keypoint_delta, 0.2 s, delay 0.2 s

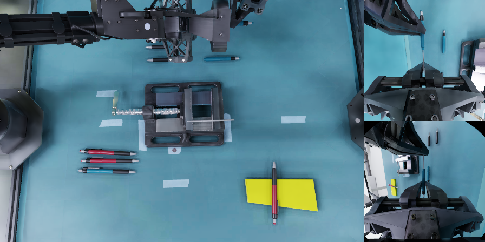R 93 657 380, -32 82 -48, -1 50 86, 9. L -2 668 374, 33 83 46, -2 49 -87, 0. Camera 782, -4 98 22, 100 4 0

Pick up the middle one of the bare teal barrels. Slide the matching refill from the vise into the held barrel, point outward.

R500500500500505507500496492 L513499500500500499500500499
